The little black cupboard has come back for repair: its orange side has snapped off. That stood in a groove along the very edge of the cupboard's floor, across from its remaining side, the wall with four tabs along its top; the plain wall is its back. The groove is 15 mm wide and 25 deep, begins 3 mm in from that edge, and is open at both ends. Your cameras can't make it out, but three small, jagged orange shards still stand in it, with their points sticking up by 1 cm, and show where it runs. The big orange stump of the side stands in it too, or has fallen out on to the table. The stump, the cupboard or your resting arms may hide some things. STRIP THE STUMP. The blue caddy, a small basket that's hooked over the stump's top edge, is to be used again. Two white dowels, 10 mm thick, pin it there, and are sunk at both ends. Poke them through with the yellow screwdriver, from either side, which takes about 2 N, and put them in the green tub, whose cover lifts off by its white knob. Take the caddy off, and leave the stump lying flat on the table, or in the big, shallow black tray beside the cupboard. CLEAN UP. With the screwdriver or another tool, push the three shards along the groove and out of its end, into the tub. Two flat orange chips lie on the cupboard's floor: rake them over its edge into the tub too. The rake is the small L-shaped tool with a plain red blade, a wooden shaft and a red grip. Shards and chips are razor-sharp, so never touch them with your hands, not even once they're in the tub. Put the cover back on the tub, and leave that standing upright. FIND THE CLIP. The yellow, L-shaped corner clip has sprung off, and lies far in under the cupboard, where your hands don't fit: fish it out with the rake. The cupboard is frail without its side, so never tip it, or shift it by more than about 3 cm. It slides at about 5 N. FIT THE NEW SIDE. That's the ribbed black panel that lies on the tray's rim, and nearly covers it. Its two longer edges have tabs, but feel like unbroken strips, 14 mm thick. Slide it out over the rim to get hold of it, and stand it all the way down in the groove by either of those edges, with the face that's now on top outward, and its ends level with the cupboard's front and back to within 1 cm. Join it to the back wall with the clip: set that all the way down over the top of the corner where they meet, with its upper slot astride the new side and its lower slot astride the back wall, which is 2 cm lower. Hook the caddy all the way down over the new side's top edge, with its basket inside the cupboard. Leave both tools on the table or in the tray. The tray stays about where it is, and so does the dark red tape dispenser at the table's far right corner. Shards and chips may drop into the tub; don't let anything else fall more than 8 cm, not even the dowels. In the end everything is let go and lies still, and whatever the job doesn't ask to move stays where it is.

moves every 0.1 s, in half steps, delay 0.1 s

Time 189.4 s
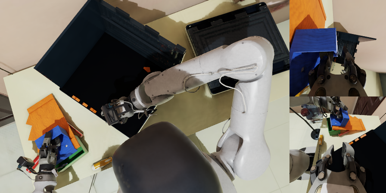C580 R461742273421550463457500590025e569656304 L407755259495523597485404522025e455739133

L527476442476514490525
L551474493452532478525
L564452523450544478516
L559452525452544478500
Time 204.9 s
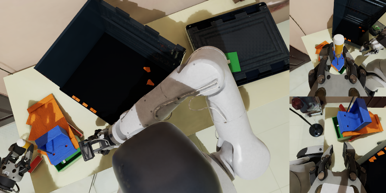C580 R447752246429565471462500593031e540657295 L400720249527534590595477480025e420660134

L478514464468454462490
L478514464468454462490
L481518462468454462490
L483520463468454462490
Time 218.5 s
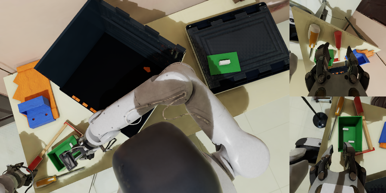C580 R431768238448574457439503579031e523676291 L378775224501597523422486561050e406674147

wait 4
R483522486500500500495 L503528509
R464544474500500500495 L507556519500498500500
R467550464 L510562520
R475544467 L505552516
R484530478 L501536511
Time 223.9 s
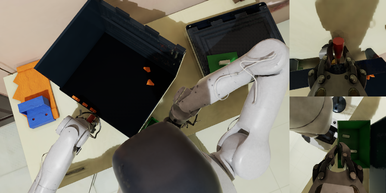C580 R516776252463574443418502557003e593673308 L437786273498598520418487556027e406723186

R490506493500500500519 L462498454
R494502498500500500519 L461498452
R497500503499500502515 L453496449497502501490e480452445
L449494450e483446448
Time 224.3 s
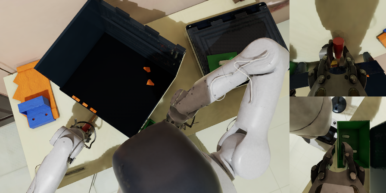C580 R515777250463573443418503556020e589674309 L431786263498598520419487557027e402716177

L443492450499502504490
L441492447497502503490
L442494446497504501490
L441492447
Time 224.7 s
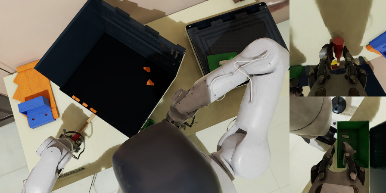C580 R515777251463573443417502556021e590674309 L420784253498598519421487559027e400706166

L439494447497502503490
L441494447
L441492449497502503490
L437492446
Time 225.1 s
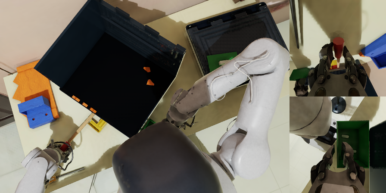C580 R515777251463573443418502556021e590675309 L409783243497598517422487562027e401697156

L439492449497502503490
L437494446
L444494453499502504490
L450496454
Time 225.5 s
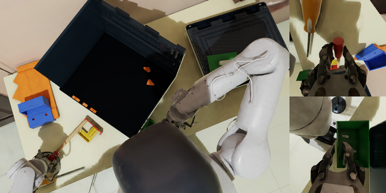C580 R515777251463573443418502556021e590675309 L398782233496599516424487564027e403689149

L465498466497500501490
L474498475
L489500488
L496500494
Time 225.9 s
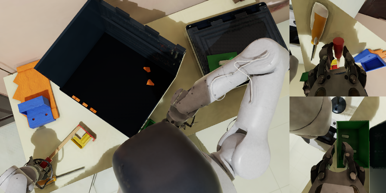C580 R515777251463573443418502556021e590674309 L392781227496599515424487564027e405684146

hold
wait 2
R507458511 L504490508
R514418523 L510478516
R540422565504512499525 L512426523504504501490
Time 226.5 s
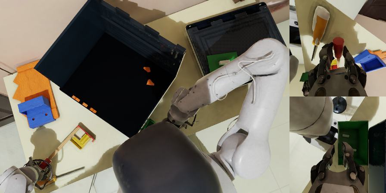C580 R516773252464573442417504556021e595672306 L392780227495599514424488564027e405683145

R569450604507524498525 L510380522506506502490
R580460618505532497516 L512362535514508509490
R575460621504532499500e604478399 L525370548522512511490
R574460623506532500500e552444412 L553408563517512506490
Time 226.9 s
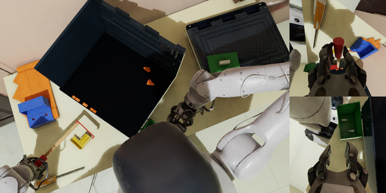C580 R531763270459576449426506567046e619667290 L395759232494598520427482566027e406680144

R587462627510532495500 L568442575511508504490
R594466625508530494500 L596478592505506497490
R597470624506530494500 L605496599499504496490
R601480618507532492500e491456468 L614506604498504493490
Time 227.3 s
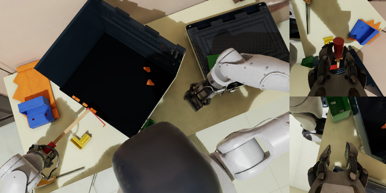C580 R548756293452578460442505581046e625658277 L409750246493597524429478567027e402687153

R605488611507532492500e485462481 L610504603497504495490e474558651
R615498606506530489500 L610506601497504495490
R614502602505530491500 L602502600497504497490
R604502594504530495500 L601504598497502497490
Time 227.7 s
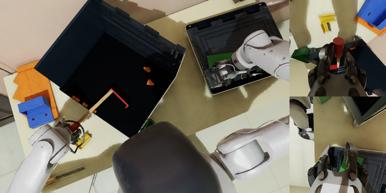C580 R569754315449582474460504592046e625654273 L431751266497598521429483568027e398699182

R594502587504528495500e488500519 L601504598497502497490
R581502574504524495500e479496527 L599506591496502499490e539482634
R577504562502520492500 L592506586496502499490e549482621
R561504551501516496500 L575508566496498499490
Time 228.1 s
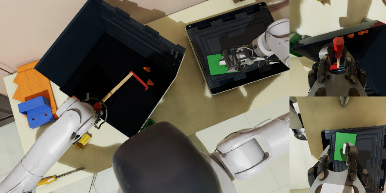C580 R589755333448584487479502598046e624655276 L453753287500598518429487569027e404696211

R548504541501512498500 L562512549499494497490
R531502529501508498500e474492527 L551514531500492500490
R519500521501506498500e464482528 L545516523500490500490e529490541
R517502507 L533514515500492500490e520484530
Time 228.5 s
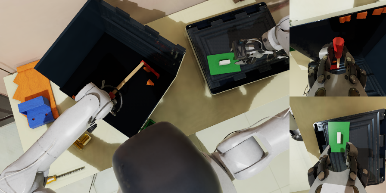C580 R595755339447585491485502599046e622656279 L463755294500598517425488565027e410696222

R506500502 L517506512
Re479488512 L509502505
R499496502e479488512 L505500504
L501500503
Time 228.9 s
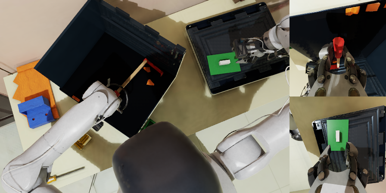C580 R596755339448585491486502599046e619654282 L466757295499598517424488563027e413694226

hold
hold
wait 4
R480526496 L503508505
R461552492 L503518509
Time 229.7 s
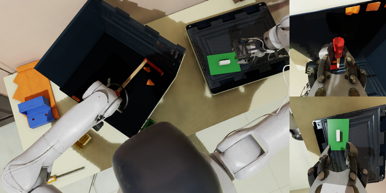C580 R596756340449586491486502599046e617654283 L466757295499598518424488563027e413695226

R454558485 L503524505497498501490
R462552488e478510531 L503524499
R473536491e472502529 L503514499
R487524489 L501506498
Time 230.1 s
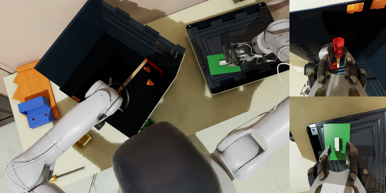C580 R589767338448585491486502599046e616656287 L467761297498598517423488563027e414695227

R493510496498500499460 L488498484497504501490e489484490
R496504499499500502460 L474494469495506503490e478480478
R498502499499500502467e482494511 L466492462495506503490
R498502499500500500486e477492514 L466492462497506503490
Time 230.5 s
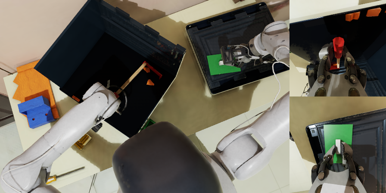C580 R588768338448585491486502599015e614656289 L464760293498599515425488565027e412694224

R501502496499500497486 L465494457497508501490
R501502496498500499486 L464494455497506501490
L463496452499504502490
Re485494508 L463498452500506500490
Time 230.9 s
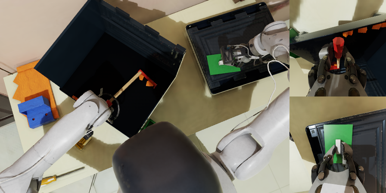C580 R588768338448585491486502599015e610655290 L456759283497599514428488569027e405692215

Re480494510 L461498452500506500490
L460498449498504499490e473480441
L462500450498506499490e477478440
L459498451499506502490
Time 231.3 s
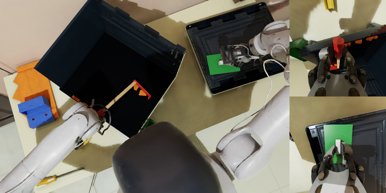C580 R588768338448585491486502599015e609655292 L450759275498599514431488572027e401690205

L462498450
L462498450500504500490
Re485496508 L461498452500506500490
Re482494509 L461498452499506502490
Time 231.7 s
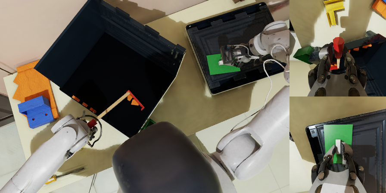C580 R588768338448585491486502599015e608655292 L441758264498599514435488575027e397688190

L465498453
L466498455500504500490
L475498467e500484454
L482498477e502484469
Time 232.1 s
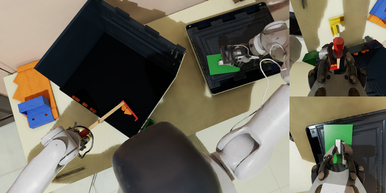C580 R588768338448585491486502599015e606654293 L435758257498599514437488577027e396687180

L491498489
L497500495
hold
hold
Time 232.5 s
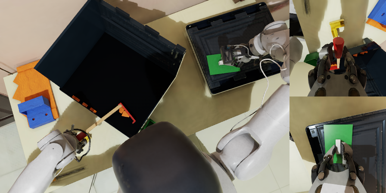C580 R588768338448585491486502599015e606654292 L433758255498599514437488576027e396685177

R478470476500492500490 L506484506
R458440455500482500490 L510468514
R421446433504468501490 L507444532510520503490
R400472411504460501490 L500430540520536504490
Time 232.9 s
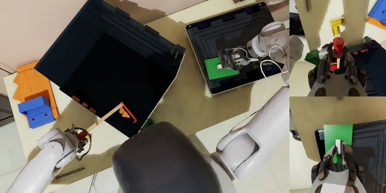C580 R583762331450585486478503597015e603648290 L435754256498599514439488579027e396684178

R388486392499458504490 L497430549530548505490
R389488395499458504490e483468476 L494436551534556505490
R398490404501460503490e490478480 L497444556529556509490
R404488414501462504490 L496446564525554514490
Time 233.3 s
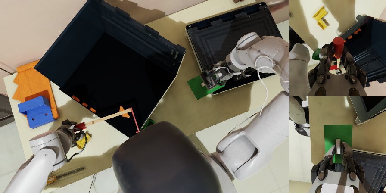C580 R563761310456585472451504587015e598640285 L435741266503594533472469591027e396682176

R418490427501468503490 L505454590512550527490
R430492436501472503490 L508460612500542540490
R446494447499478502490 L519462624494540546490e548362652
R455494458499482502490 L511464621492536550490
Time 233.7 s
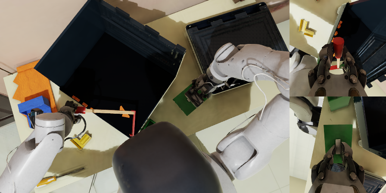C580 R548759296461585463434503575015e594637284 L437733284498593538512463592027e399674191

R467496473500486500490e495500503 L499466609492530550490
R476496482502490501490e499502502 L498468598494526546490
R484496491 L498474584495522541490
R490496497 L500478573495518534490
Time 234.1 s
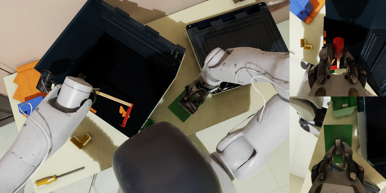C580 R543759290465585460428503570015e592637284 L439728305477591536542476587027e419647214

R493496502 L500484559496514526490e591462550
R495496503 L499484548497512522490e576474537
R495496503 L497488535497508516490
R495496503 L500490525499506510490
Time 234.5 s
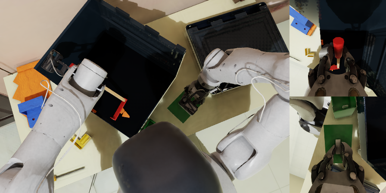C580 R543759290465585460428503570015e592637284 L440725316466587536554487583027e435640224

R495496503 L500496513e525492508
R494498504 Le520490502
R495498503 L496498501
hold
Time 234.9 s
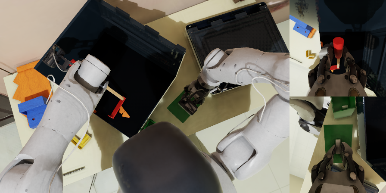C580 R542759290465585460428503569015e592637284 L440724318464586536557489582027e440639226

hold
hold
L500510500
L500522500
L501528496e527492507
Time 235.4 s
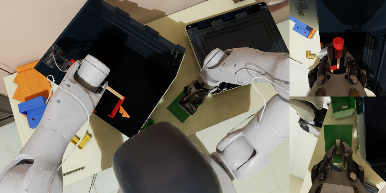C580 R542759290464585460428502569015e592637284 L440725319464586537556489582027e440638226

L501524496e535486507
L495508496
L496502499
L518508489497502497490
